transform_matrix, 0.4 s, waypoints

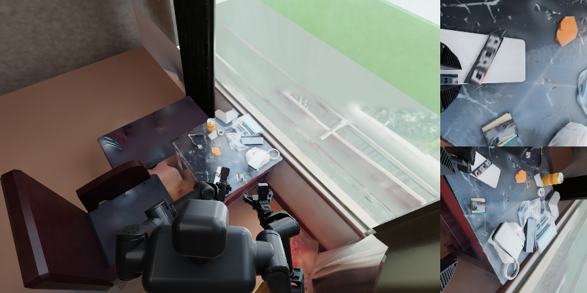R 368 -247 228, 80 8 -60, 12 -99 3, 94. L 475 -90 27, 54 -10 -84, -19 -98 -1, 19. Camera -100 -40 1354, 54 -1 -84, 2 -100 3
right matrix: 0.594 0.117 0.796 0.368 0.093 -0.993 0.076 -0.247 0.799 0.029 -0.600 0.228; gripper: 0.094
left matrix: 0.822 -0.194 0.536 0.475 -0.166 -0.981 -0.101 -0.090 0.545 -0.006 -0.838 0.027; gripper: 0.019

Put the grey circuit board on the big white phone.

right matrix: 0.594 0.116 0.796 0.368 0.094 -0.993 0.075 -0.247 0.799 0.030 -0.601 0.228
left matrix: 0.822 -0.196 0.535 0.475 -0.167 -0.981 -0.102 -0.088 0.545 -0.006 -0.839 0.056
